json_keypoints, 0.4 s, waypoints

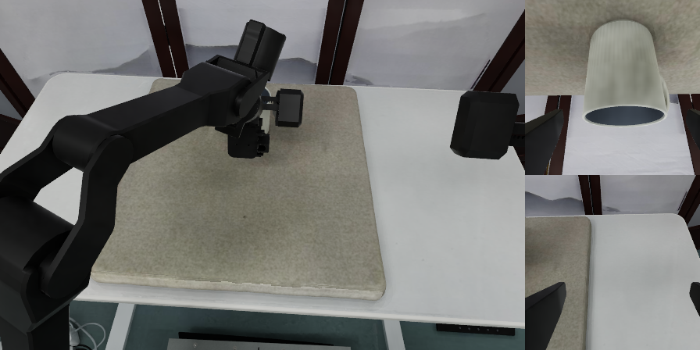R 354 -249 327, 79 -1 -62, -1 -100 1, 86. L 529 76 156, 70 1 -72, -1 100 0, 85. Camera 51 16 609, 58 4 -81, 9 -100 1
{"right": {"points": [259.4, -247.9, 400.7, 354.3, -196.3, 326.2, 353.5, -302.3, 327.3]}, "left": {"points": [445.2, 75.0, 242.0, 528.2, 129.2, 156.2, 529.6, 23.7, 155.8]}}

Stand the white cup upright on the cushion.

{"right": {"points": [259.4, -247.7, 400.9, 354.3, -195.9, 326.5, 353.6, -301.9, 327.4]}, "left": {"points": [431.3, 74.3, 261.8, 514.6, 128.8, 176.5, 516.2, 22.9, 176.1]}}
